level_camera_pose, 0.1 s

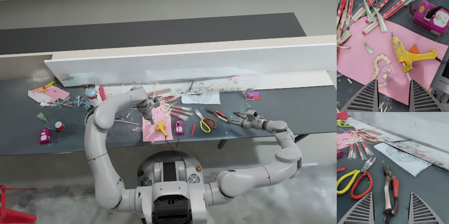R 420 1272 640, -59 60 54, 67 -1 74, 69. L -146 1247 611, 8 100 4, 47 0 -88, 59. Camera 1358, -2 88 47, 100 2 0
R605818410441560554567499574069 L464812403508600504547500412059

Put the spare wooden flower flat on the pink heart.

done
